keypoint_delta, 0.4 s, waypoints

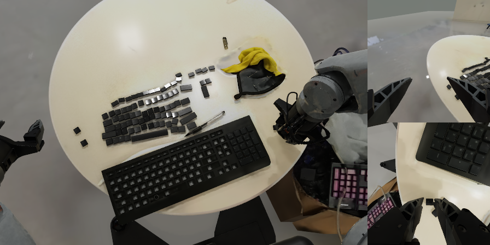R 280 782 280, -9 99 -8, -64 0 77, 26. L -378 651 259, -3 57 82, 100 3 2, 79. Camera 798, 0 93 38, 100 0 0

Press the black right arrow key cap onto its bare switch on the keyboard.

R500500500487500517514500484
